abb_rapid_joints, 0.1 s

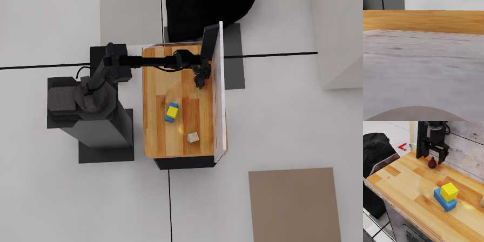R joints 9 25 6 -2 56 10, 373 57 48, 1 0 -100, 1 -100 0, 56. Camera 297 -381 1489, 0 19 -98, 100 -5 -1
MoveAbsJ [9.1,24.6,5.6,-1.9,56.0,10.0], vmax, fine, tool0;
g_MoveTo 56.0;

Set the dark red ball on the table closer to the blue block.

MoveAbsJ [9.2,25.7,6.6,-2.4,54.9,10.4], vmax, fine, tool0;
